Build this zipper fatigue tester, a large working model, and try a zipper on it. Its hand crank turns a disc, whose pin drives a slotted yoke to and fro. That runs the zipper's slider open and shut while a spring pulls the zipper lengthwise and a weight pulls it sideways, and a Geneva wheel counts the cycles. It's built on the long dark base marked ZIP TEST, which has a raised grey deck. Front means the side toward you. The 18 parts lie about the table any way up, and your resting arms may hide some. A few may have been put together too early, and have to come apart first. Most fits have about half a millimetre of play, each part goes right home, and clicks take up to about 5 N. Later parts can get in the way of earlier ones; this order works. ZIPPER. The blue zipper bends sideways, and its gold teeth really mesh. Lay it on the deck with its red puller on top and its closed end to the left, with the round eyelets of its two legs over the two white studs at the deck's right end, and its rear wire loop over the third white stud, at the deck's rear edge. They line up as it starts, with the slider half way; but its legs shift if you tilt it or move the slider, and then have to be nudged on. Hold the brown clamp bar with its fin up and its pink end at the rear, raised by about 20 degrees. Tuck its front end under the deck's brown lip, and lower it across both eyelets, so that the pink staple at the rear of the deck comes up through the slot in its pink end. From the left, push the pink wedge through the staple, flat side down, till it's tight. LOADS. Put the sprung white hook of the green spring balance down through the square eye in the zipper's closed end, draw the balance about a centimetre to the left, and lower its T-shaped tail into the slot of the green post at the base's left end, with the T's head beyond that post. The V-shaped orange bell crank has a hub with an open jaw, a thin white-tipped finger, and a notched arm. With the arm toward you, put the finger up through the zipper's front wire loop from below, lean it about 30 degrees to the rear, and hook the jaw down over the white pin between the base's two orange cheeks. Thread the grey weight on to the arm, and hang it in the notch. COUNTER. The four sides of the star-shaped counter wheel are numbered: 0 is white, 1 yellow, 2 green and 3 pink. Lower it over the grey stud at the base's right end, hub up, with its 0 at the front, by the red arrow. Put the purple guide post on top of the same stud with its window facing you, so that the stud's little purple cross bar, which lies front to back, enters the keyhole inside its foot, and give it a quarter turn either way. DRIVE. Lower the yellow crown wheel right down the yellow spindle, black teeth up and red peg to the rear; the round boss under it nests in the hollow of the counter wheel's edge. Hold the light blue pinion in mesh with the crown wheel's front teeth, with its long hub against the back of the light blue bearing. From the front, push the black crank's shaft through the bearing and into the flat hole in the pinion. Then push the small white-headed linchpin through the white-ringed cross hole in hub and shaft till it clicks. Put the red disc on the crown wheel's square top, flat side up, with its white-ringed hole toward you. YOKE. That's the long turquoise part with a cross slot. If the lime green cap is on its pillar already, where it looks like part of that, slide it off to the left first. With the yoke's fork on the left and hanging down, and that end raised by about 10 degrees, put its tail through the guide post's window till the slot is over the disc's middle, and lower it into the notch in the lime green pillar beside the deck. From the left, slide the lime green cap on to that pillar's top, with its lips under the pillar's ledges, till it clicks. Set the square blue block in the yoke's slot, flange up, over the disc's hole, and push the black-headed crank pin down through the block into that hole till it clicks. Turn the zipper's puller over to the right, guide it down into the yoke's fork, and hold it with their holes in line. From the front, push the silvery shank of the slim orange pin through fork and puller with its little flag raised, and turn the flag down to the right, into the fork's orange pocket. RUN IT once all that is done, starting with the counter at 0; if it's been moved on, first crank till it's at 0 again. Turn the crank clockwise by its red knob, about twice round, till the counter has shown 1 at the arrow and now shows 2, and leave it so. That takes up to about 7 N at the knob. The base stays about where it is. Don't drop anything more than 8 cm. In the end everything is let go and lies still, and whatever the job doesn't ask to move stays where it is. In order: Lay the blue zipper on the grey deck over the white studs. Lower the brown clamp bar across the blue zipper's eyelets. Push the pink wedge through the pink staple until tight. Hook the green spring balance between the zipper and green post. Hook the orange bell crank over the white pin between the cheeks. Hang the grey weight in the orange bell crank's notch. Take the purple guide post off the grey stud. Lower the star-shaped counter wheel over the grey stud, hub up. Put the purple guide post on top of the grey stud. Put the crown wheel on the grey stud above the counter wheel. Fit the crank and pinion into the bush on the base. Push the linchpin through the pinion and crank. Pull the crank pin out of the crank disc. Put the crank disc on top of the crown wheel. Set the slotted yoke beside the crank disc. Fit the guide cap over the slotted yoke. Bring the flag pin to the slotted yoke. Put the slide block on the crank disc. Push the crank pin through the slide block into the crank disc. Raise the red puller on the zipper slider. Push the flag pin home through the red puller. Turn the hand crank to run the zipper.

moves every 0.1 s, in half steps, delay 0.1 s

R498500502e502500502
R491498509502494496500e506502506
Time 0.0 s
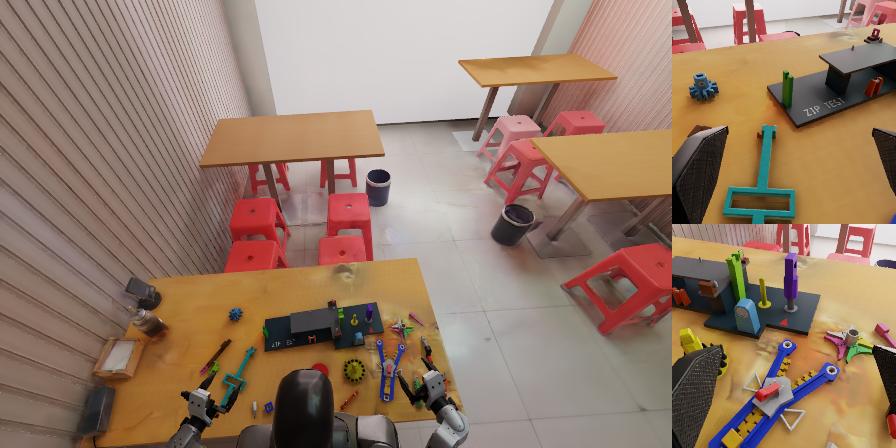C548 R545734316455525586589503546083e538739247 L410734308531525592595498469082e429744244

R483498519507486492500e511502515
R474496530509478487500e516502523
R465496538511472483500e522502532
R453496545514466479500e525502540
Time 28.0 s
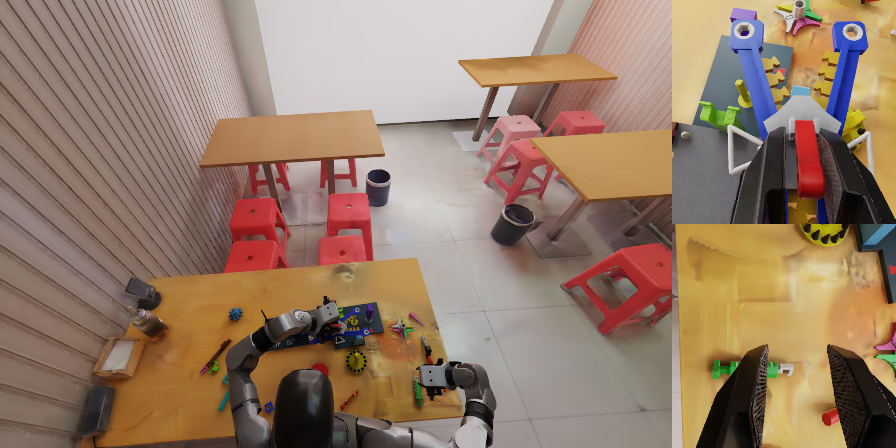C548 R553743310439577519501477597031e562695264 L494731346568570521532498405016e429703311

L464498527502504500490
L462500529504504500490
L460502529504504500490
L460502529504504500490
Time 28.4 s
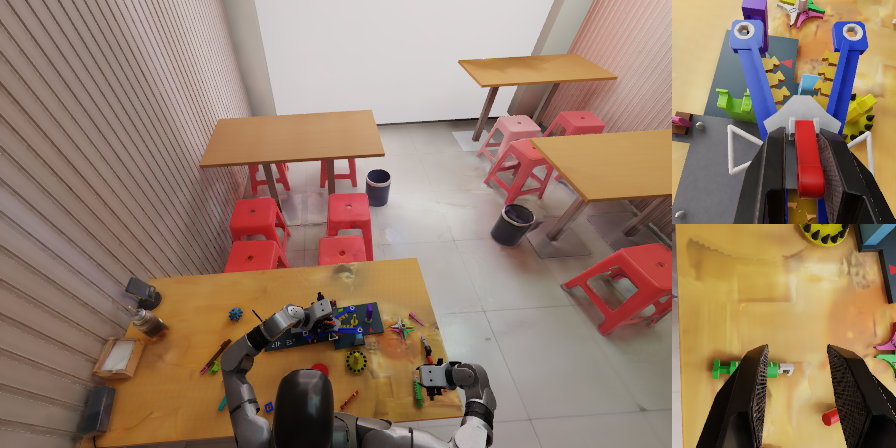C548 R553743310439577519501477597031e562695264 L489732349569570518528497404016e426702310

L456506531502504500490
L453508533502506500490
L451514533502506502490
L451516533504504502490
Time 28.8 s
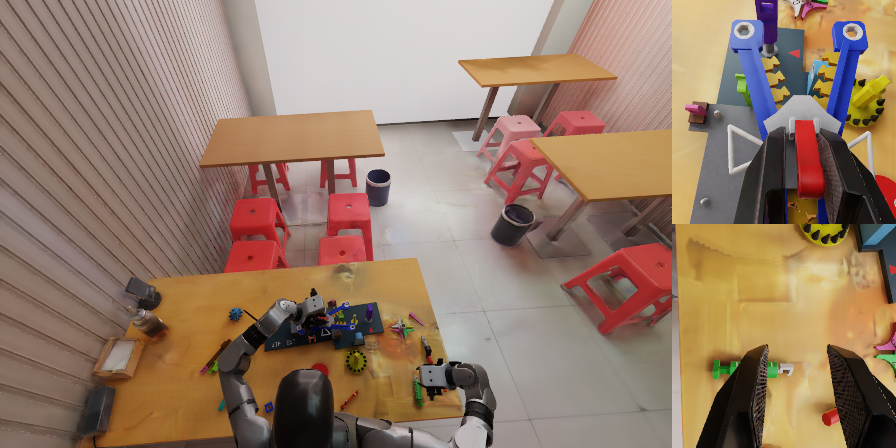C548 R553743310439577519501477597031e562695264 L483733353571569514523497403016e424702309

L452520531502504502490
L454522529502504502490
L458526527502504502490
L462530521
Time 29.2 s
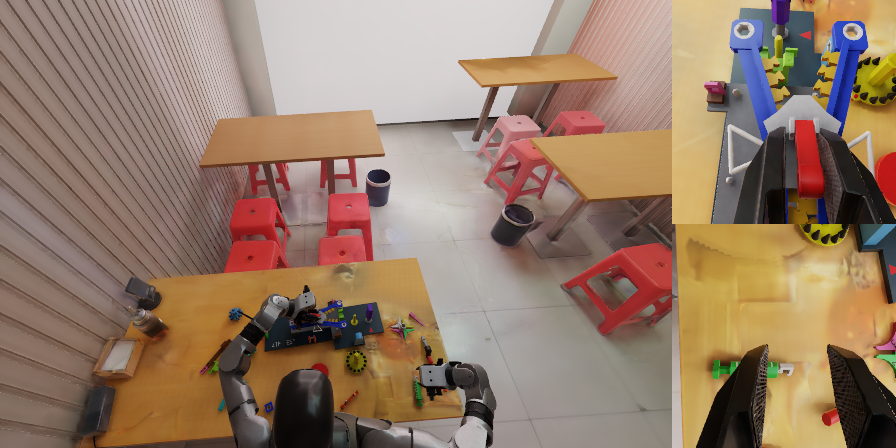C548 R553743310439577519501477597031e562695264 L476737357571569512519497402016e425704309

L466534520502502502490
L471536518502502502490
L479532512
L483528509
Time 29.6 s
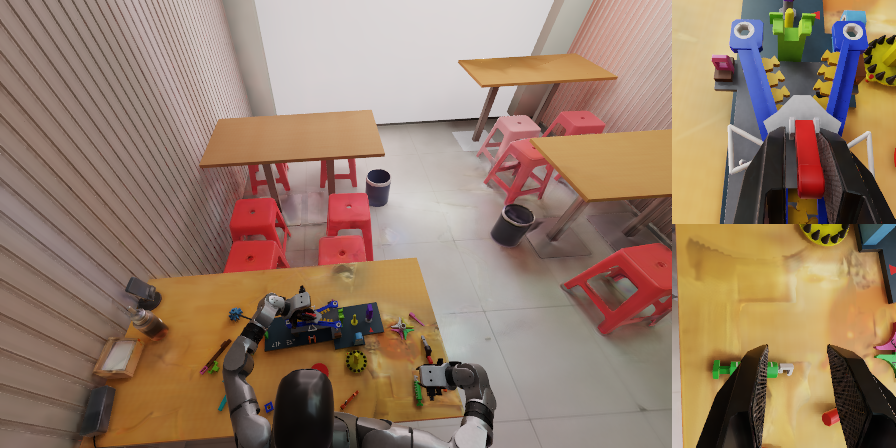C548 R553743310439577519501477597031e562695264 L472743360572569510517497401016e426707310

L487526507
L492528505
L492518505
L492510505
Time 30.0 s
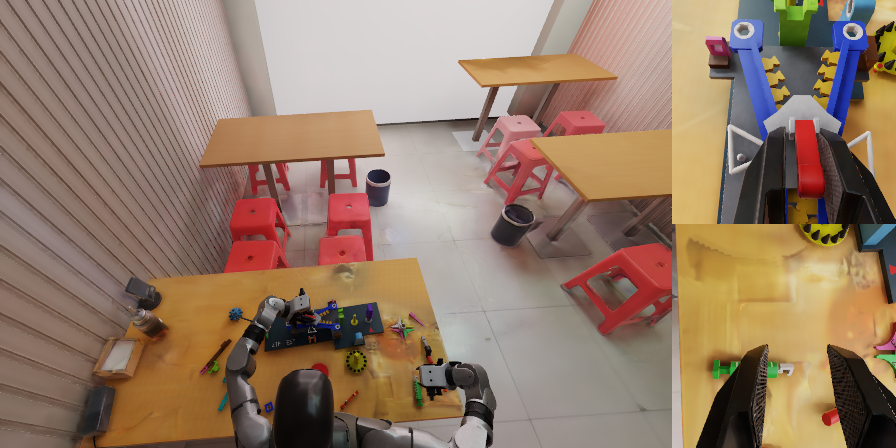C548 R553743310439577519501477597031e562695264 L471748360572569510516497401015e427710310

L492502505
L492502505
L492502503
L492502503
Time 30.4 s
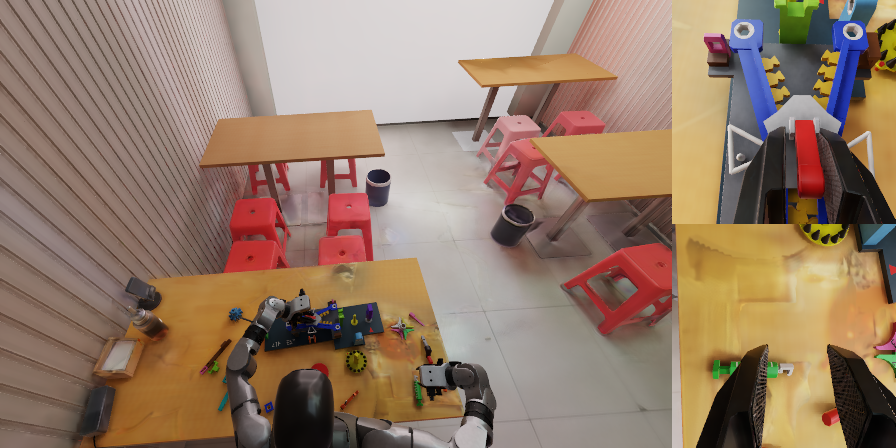C548 R553743310439577519501477597031e562695264 L471748360572569510516498401015e427710310

L494500504
L494500504
L494500502
hold
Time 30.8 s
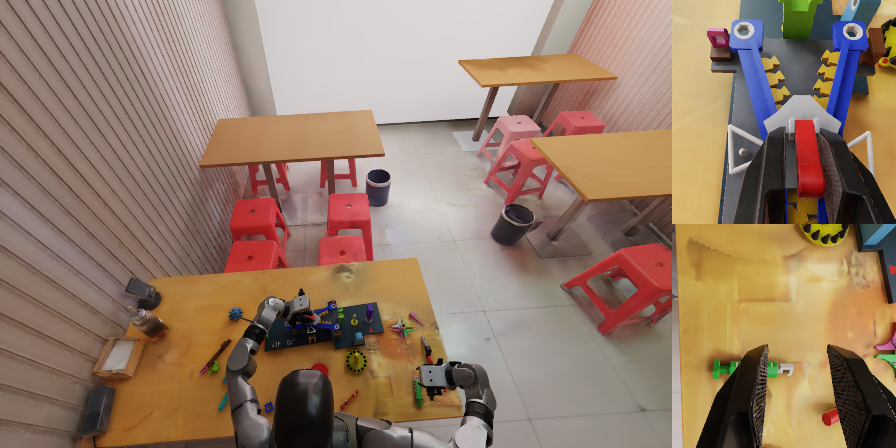C548 R553743310439577519501477597031e562695264 L470749360571570511517498401015e427710310

hold
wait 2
L502502500502502502490
L502504502
L504504502502502504490
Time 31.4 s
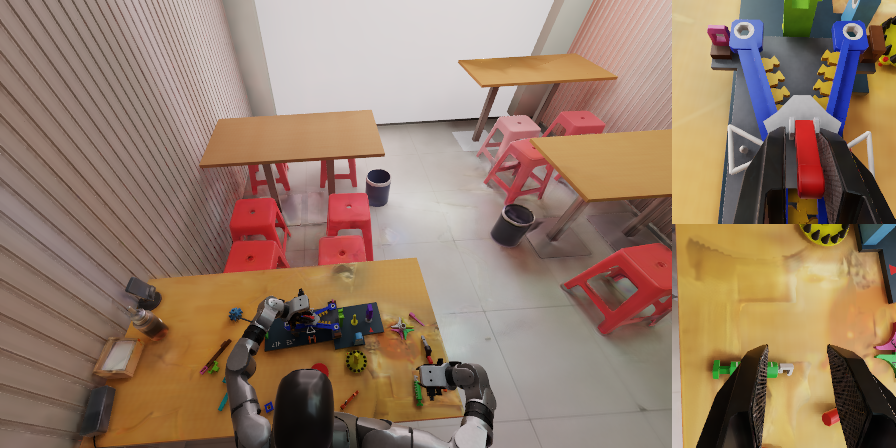C548 R553743310439577519501477597031e562695264 L470749360571570511517498401015e427710310

L506504502502504504490
L506502500
hold
hold
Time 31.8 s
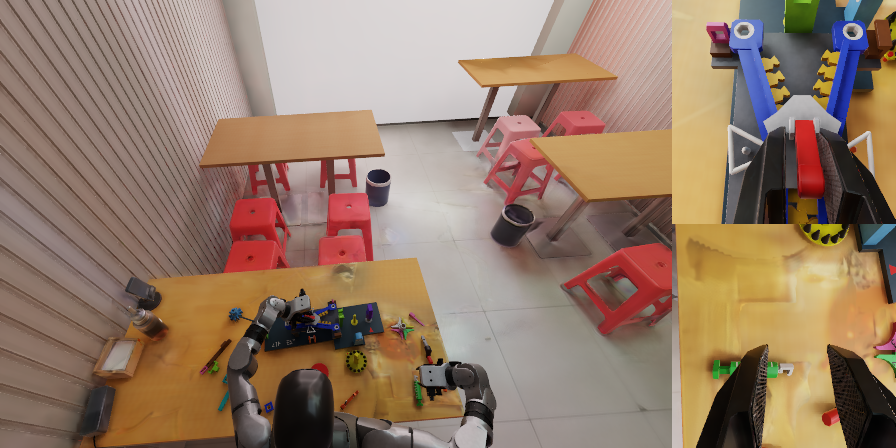C548 R553743310439577519501477597031e562695264 L470750361569572511516499401015e428710310

hold
L504500500
L502502500
L502504500
L500506498
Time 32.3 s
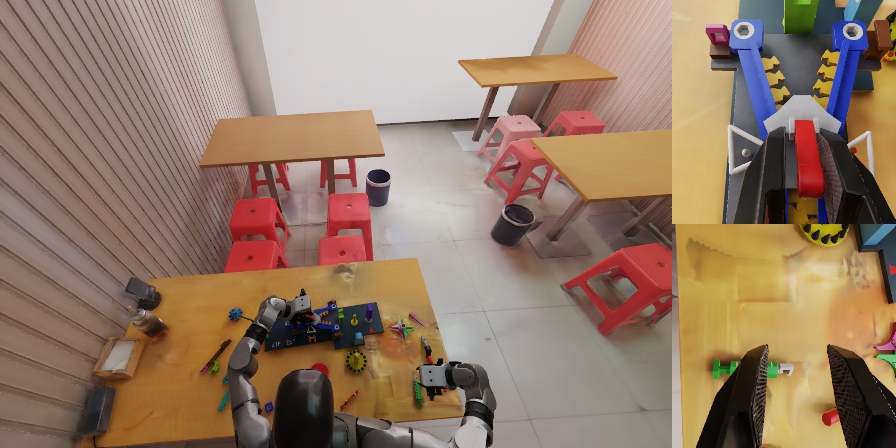C548 R553743310439577519501477597031e562695264 L471750361569572510515500401015e428710311

L500508498
L500510498
L498510498
L498510498
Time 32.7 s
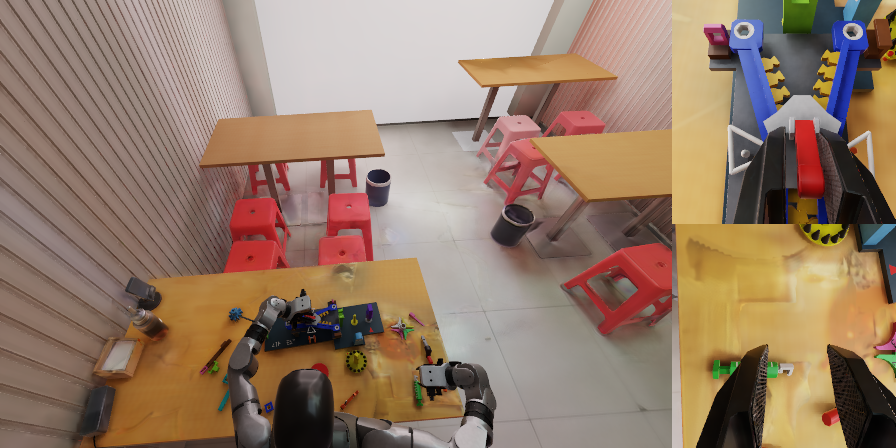C548 R553743310439577519501477597031e562695264 L471750361569571510515500401015e428710311

L500512498
L500514500
L500516500
L498516500
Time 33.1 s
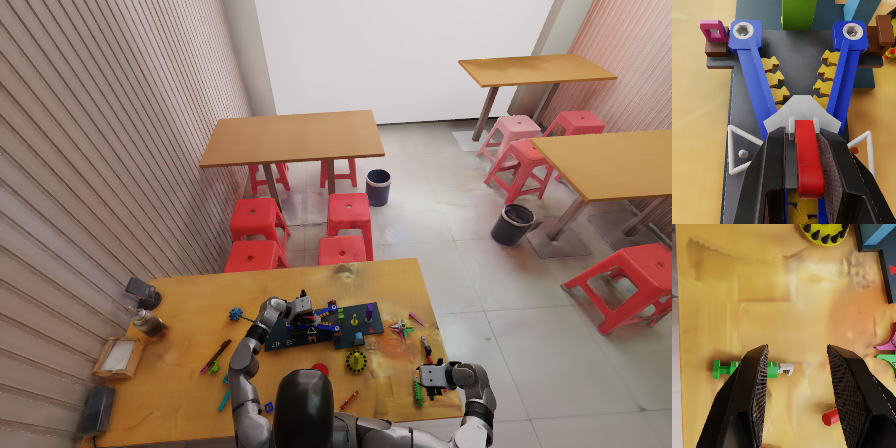C548 R553743310439577519501477597031e562695264 L471751361569571510515500401015e429711311

L498512498
L498512498
L498512498
L498510498
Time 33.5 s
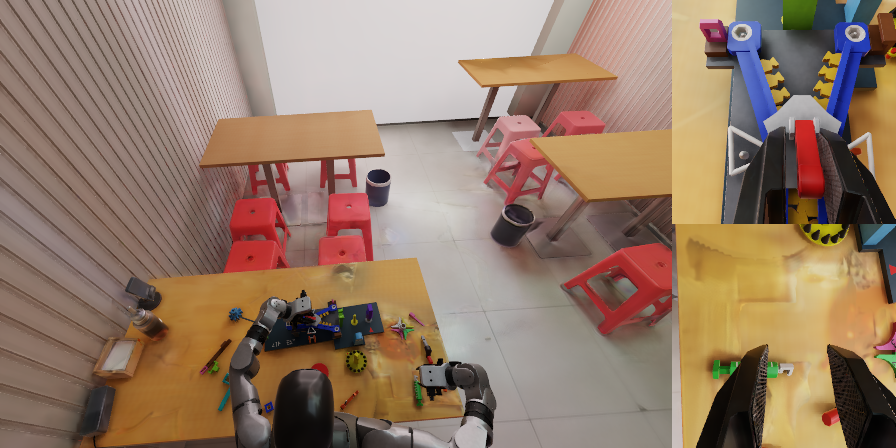C548 R553743310439577519501477597031e562695264 L471752361570571510514500401015e429711311

L498510496
L498510496
L498510498
L496508500
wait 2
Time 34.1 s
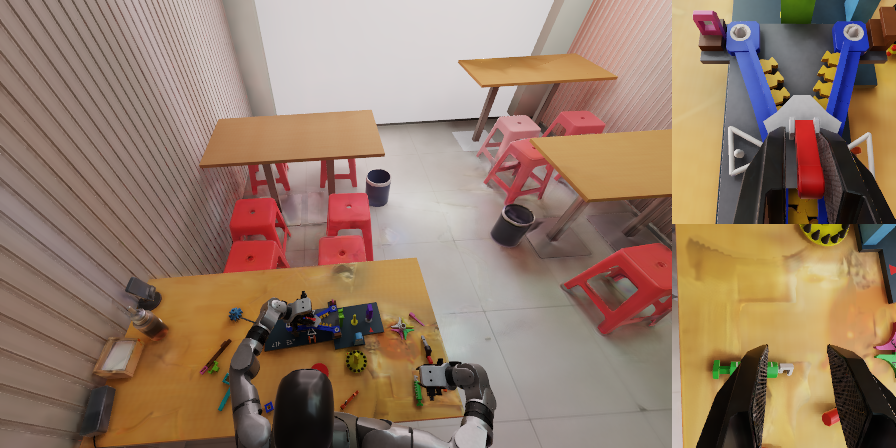C548 R553743310439577519501477597031e562695264 L471753360569571510515499401016e429712311

L500500500500500500519
L500500500500500500519
L500498500500500500513
hold
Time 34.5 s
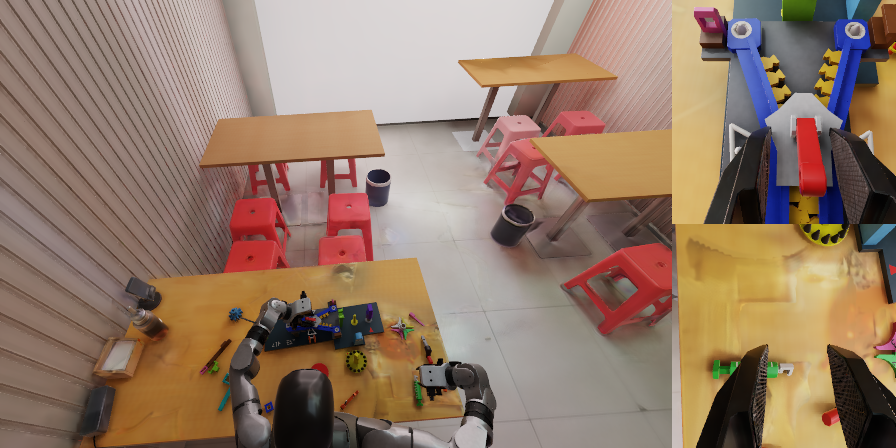C548 R553743310439577519501477597031e562695264 L471753360569572510515499401032e429712311

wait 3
L496492500
L492486499
L482476497
L474466496
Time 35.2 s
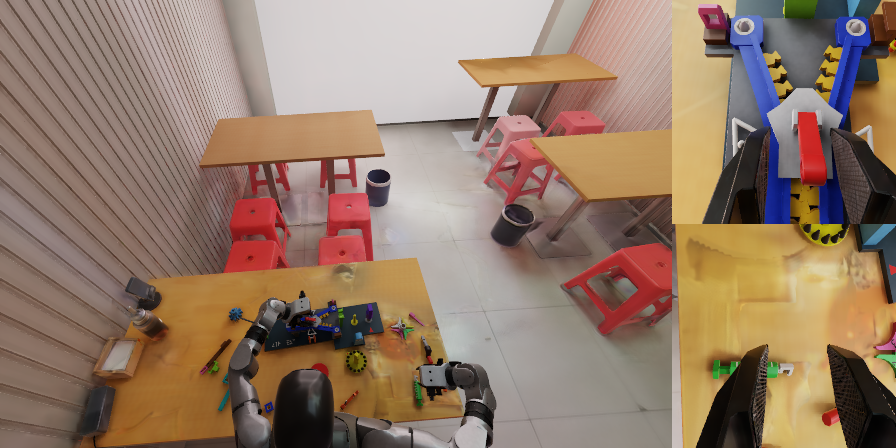C548 R553743310439577519501477597031e562695264 L469752360568572511516500401033e428711310

L472464494
L478464494
L490474497
L500484498
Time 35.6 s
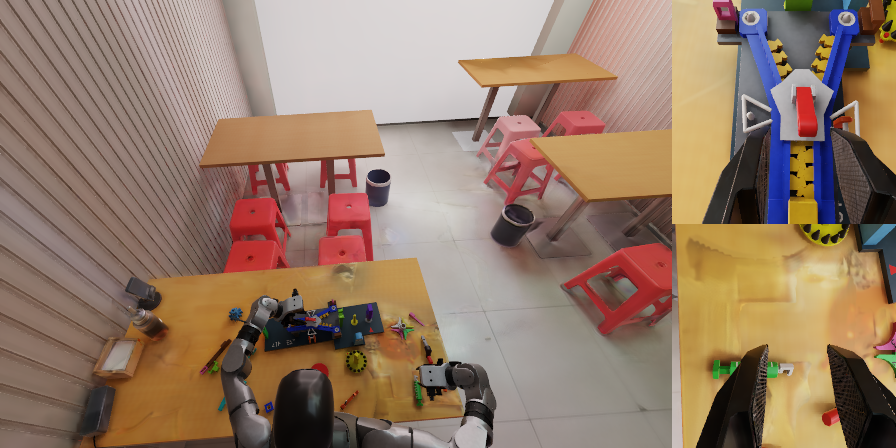C548 R553743310439577519501477597031e562695264 L464748360568573511516500401033e424708309

L504492500
L504492500
L504492502
L504492500
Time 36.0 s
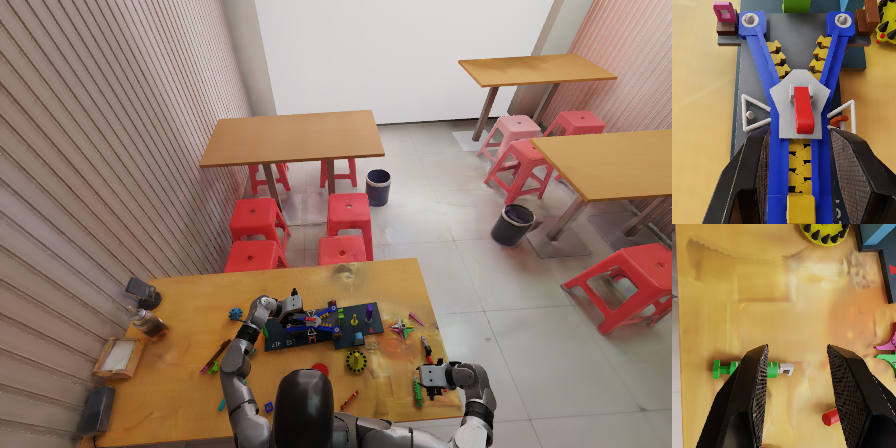C548 R553743310439577519501477597031e562695264 L464747359568573510515500401033e424708309

L504494502
L502496500
hold
hold
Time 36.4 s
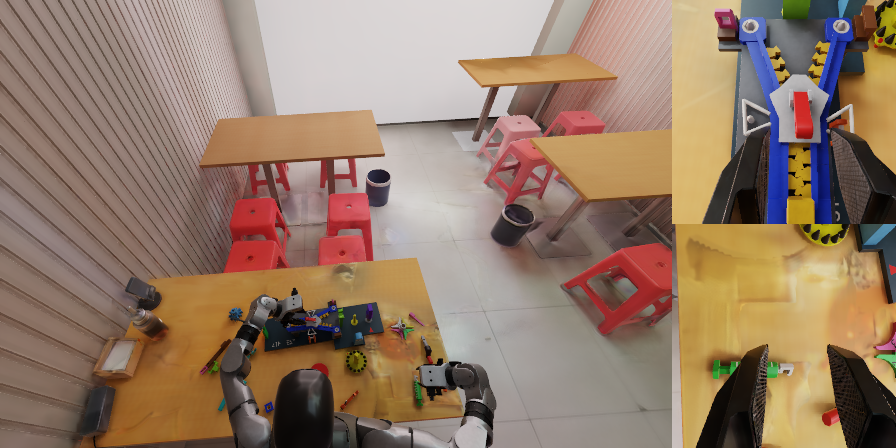C548 R553743310439577519501477597031e562695264 L464746359569572510515500401033e424708309

hold
L475482508498490500513
L451462516496478502513
L427464533488450499506
L419478544480426497500
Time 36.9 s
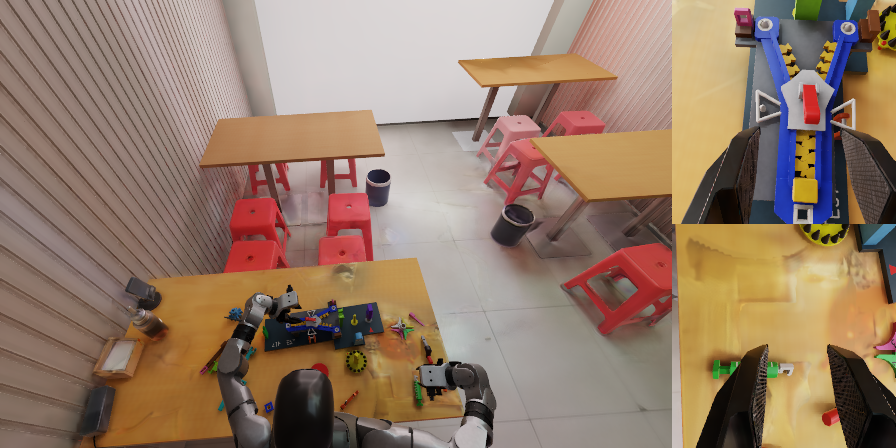C548 R553743310439577519501477597031e562695264 L459742361568572515523498403045e423706308

L428500547479416492500
L441514544483416489500
L459524535489426489500
L470530528493436489500
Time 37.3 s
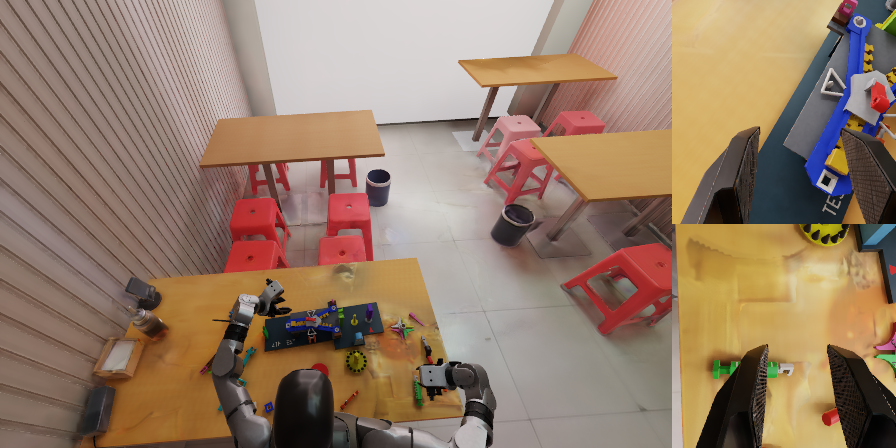C548 R553743310439577519501477597031e562695264 L447741370558572539566488426045e420704307

L480526523497446492500
L480524521498450494500
L479520516500452494500
L479518514502454496500
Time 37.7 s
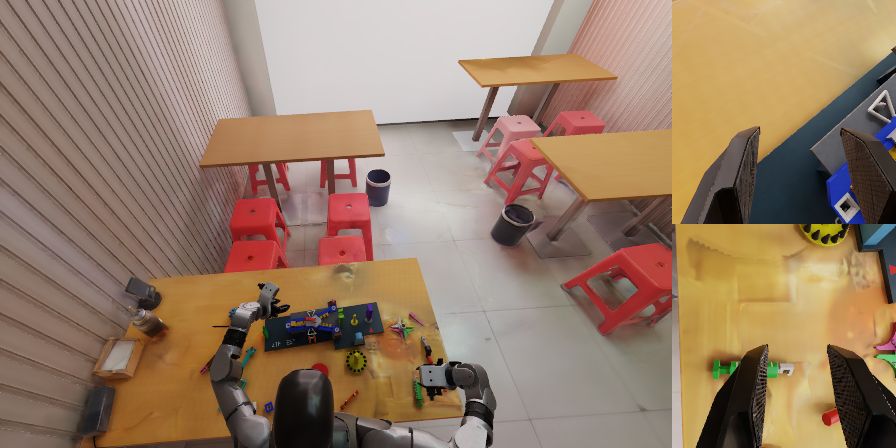C548 R553743310439577519501477597031e562695264 L442746374544570556587483453045e418708305

L477514510504456496500
L473510508504456498500
L468510502504456500500
L462508499504454500500
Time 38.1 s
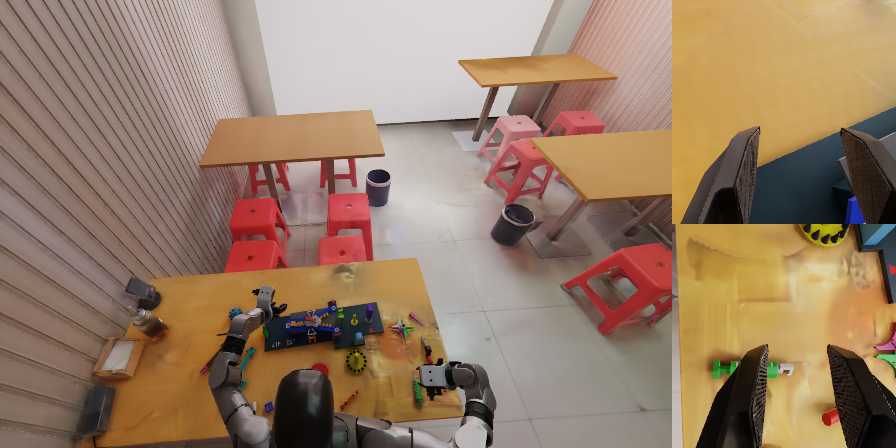C548 R553743310439577519501477597031e562695264 L437750376527569567596482479045e416714302

L453506490504452500500
L445504486506448502500
L434504473504444504500
L422502466504440506500
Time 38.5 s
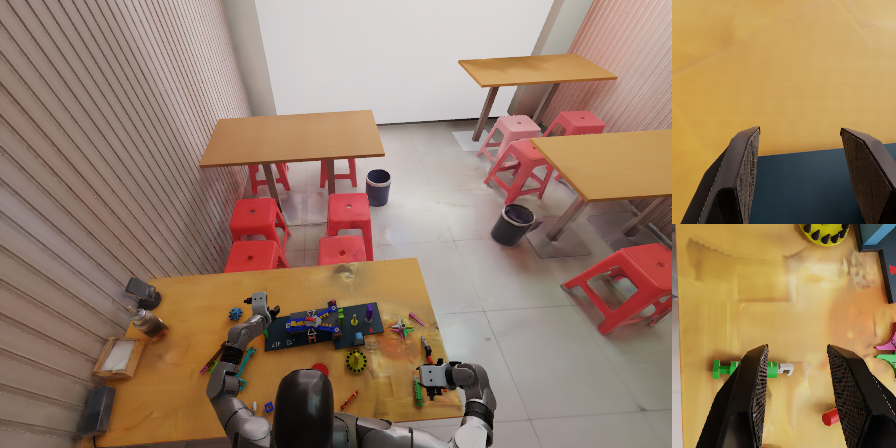C548 R553743310439577519501477597031e562695264 L428754373504569572598484510045e414721297

L411504449502436506500
L401506434499430508500
L396508412495426510500
L395508400495426512500
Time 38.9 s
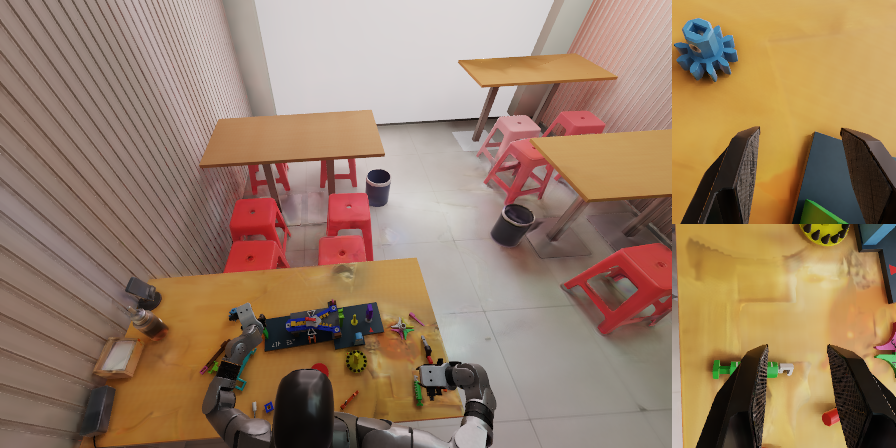C548 R553743310439577519501477597031e562695264 L411757362472571565587489548045e411727289

L405510397493434512500
L415512401493440512500e500532448
L437514427495456510500e507530462
L449516452497470510500
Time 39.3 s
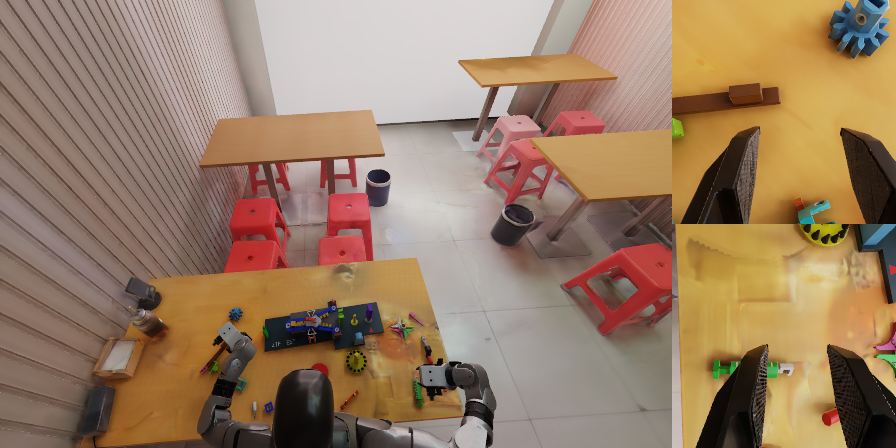C548 R553743310439577519501477597031e562695264 L396761344447572545562497578045e409731279

L468506476499486510500
L483506487500494506500
L493502491
L495502492
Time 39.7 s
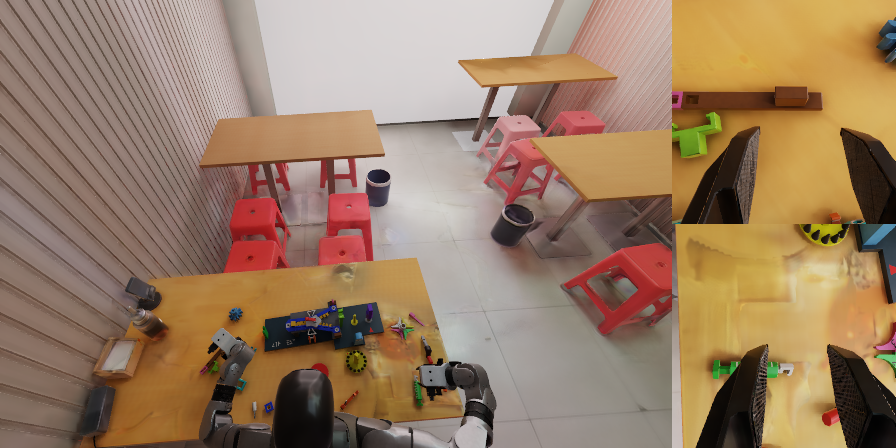C548 R553743310439577519501477597031e562695264 L392762340442571539554498584045e410734277

L495504492
L496504494
L498500496
hold
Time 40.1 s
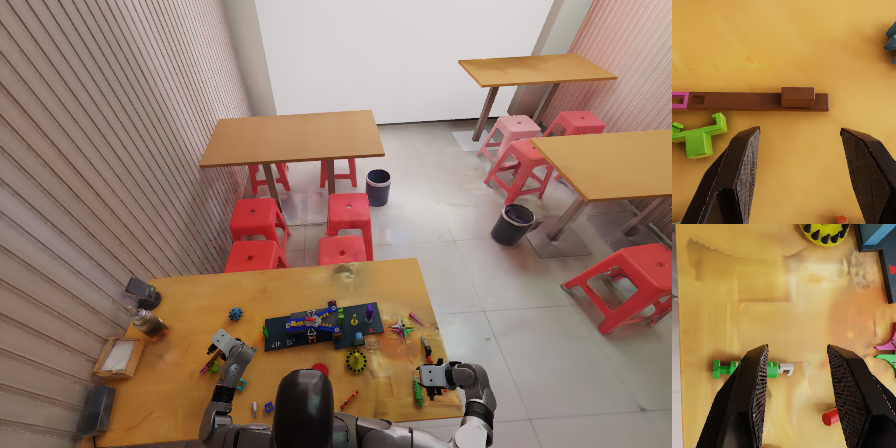C548 R553743310439577519501477597031e562695264 L391763340441571539554499584045e410734277

hold
hold
hold
L490510505498498502491
L481520513496498502491
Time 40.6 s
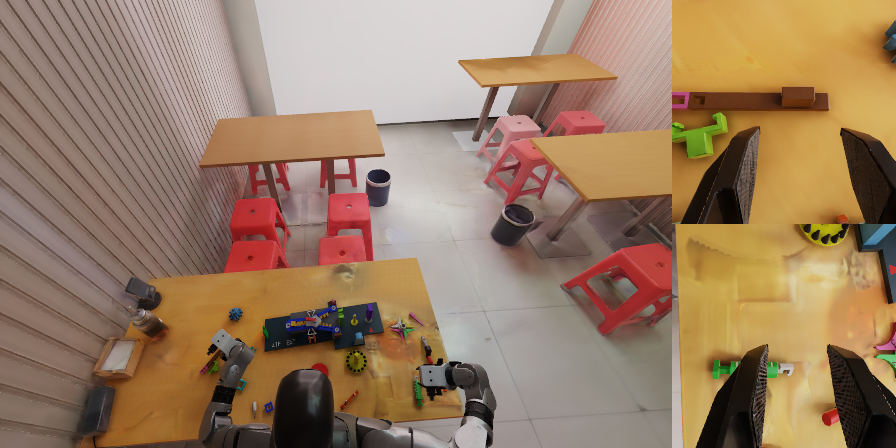C548 R553743310439577519501477597031e562695264 L391763340440570539554499584043e410734277

L475530518496498502495
L473536518
L475534514
L477530514
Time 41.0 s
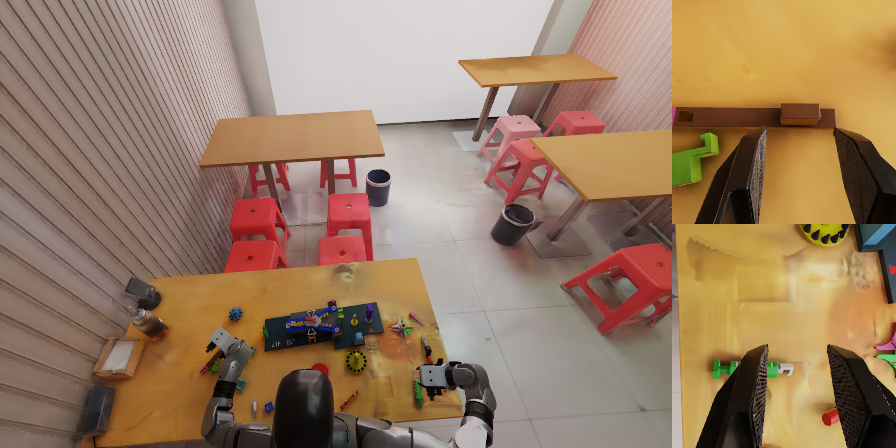C548 R553743310439577519501477597031e562695264 L387767342439570537553501585037e411734279

L485518509
L494510506
hold
hold
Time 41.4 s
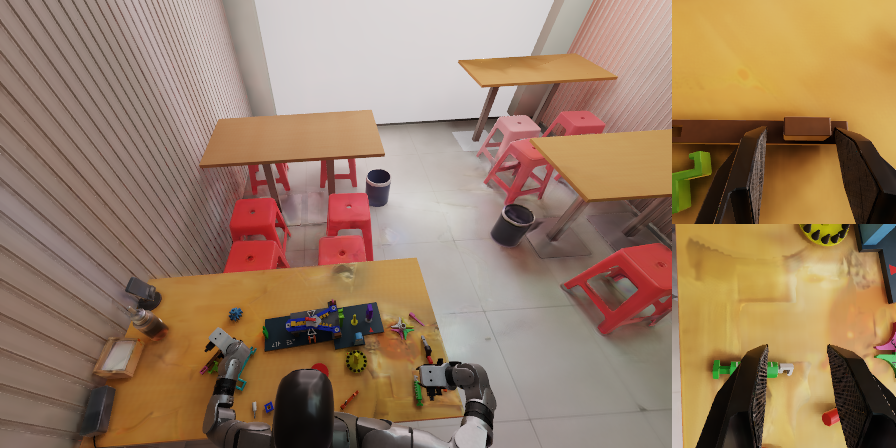C548 R553743310439577519501477597031e562695264 L384771343439570536553502585037e412734280

L502498504500500498474
L502498504500500498474
L502500502500500498487
L502502500500500498488
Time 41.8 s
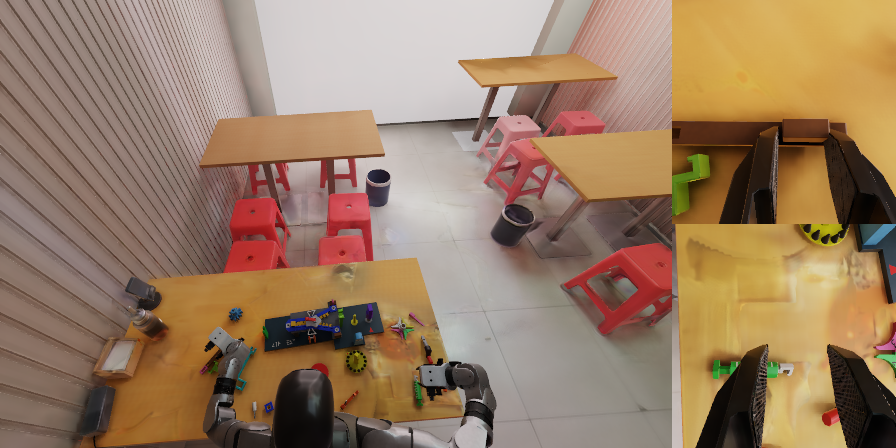C548 R553743310439577519501477597031e562695264 L384770344439570537553502585023e412733281

L502500500500500500488
L502500500500500500488
L500494500
L500486500
L500468500
L496452500
L498452502
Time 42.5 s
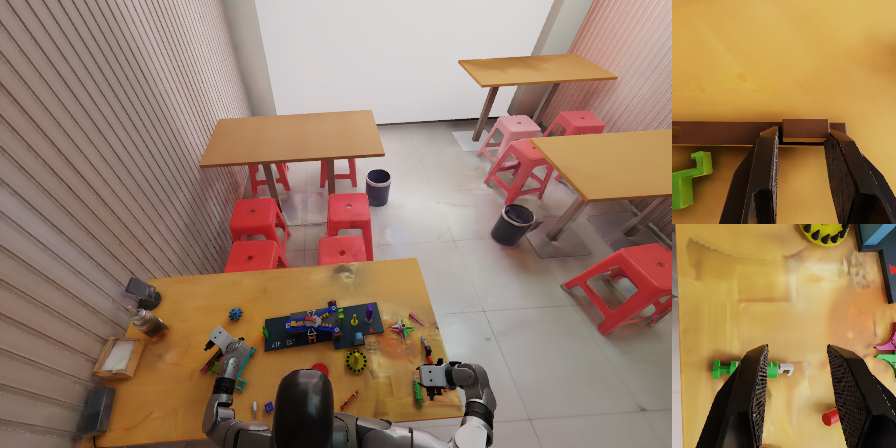C548 R553743310439577519501477597031e562695264 L385768344439571537553502585023e411733281

L500460500
L498476500
L496486500
L496492500
